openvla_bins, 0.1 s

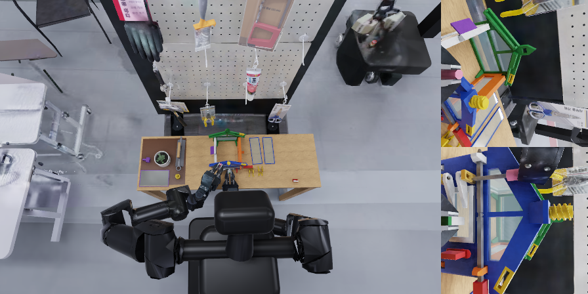R 48 143 1273, -3 -84 54, 100 -2 2, 10. L -5 100 1179, 44 -65 62, 88 45 -16, 11. Camera 1354, 0 -32 -95

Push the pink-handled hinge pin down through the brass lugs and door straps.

128 128 128 128 128 128 0 128 129 130 128 128 128 0
